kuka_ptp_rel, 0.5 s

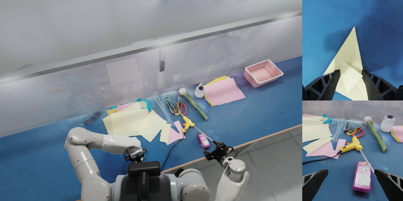R joints -128 -76 150 -122 7 28 71, 260 -406 147, 77 30 -56, 38 -92 3, 82. L joints -1 -61 35 -119 6 20 -58, 253 59 14, -1 2 -100, -33 94 2, 36. Camera -88 -21 1306, 53 -3 -85, -8 -100 -1

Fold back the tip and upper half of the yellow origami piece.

L: PTP_REL {A1 0.25, A2 -10.14, A3 -2.47, A4 10.03, A5 -7.97, A6 -2.32, A7 -10.93}
L: GRIP(33.4)
